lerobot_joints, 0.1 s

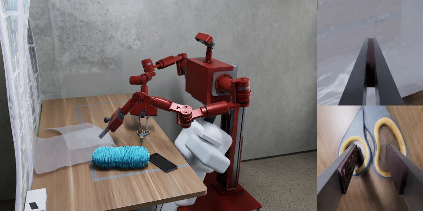R joints -10 111 21 -37 68 79 -10, 455 65 18, 13 28 -95, 90 -44 -1, 33. L joints 10 98 -27 -38 -44 61 -27, 719 141 60, 64 -21 -74, -32 -95 0, 0. Camera 944 1676 793, -32 -88 -34, -94 34 0
{"right_j1.pos": -9.6, "right_j2.pos": 110.8, "right_j3.pos": 21.0, "right_j4.pos": -37.2, "right_j5.pos": 68.3, "right_j6.pos": 79.2, "right_j7.pos": -9.6, "right_grip.pos": 35, "left_j1.pos": 9.5, "left_j2.pos": 98.4, "left_j3.pos": -26.6, "left_j4.pos": -38.0, "left_j5.pos": -43.9, "left_j6.pos": 60.7, "left_j7.pos": -26.7, "left_grip.pos": 0}

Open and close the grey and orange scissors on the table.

{"right_j1.pos": -9.2, "right_j2.pos": 110.8, "right_j3.pos": 21.3, "right_j4.pos": -37.2, "right_j5.pos": 68.4, "right_j6.pos": 79.7, "right_j7.pos": -9.5, "right_grip.pos": 33, "left_j1.pos": 6.9, "left_j2.pos": 97.2, "left_j3.pos": -28.1, "left_j4.pos": -41.2, "left_j5.pos": -45.0, "left_j6.pos": 64.7, "left_j7.pos": -27.0, "left_grip.pos": 43}
